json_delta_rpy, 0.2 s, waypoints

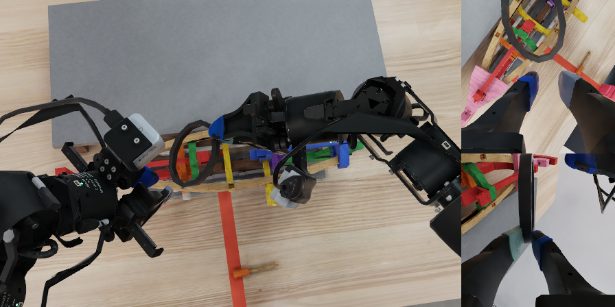R 329 8 191, 11 89 -45, -5 45 89, 9. L 268 81 199, 21 -57 -79, -81 -56 19, 19. Camera 130 14 824, 26 -3 -97, -12 -99 0

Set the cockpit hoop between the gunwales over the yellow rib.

{"right": {"position": {"x": 1.2, "y": 11.9, "z": -1.7}, "rotation": {"roll": -0.2, "pitch": -0.5, "yaw": 1.9}, "grip": 0.00}, "left": {"rotation": {"roll": 0.1, "pitch": 0.0, "yaw": 0.2}, "grip": 0.20}}
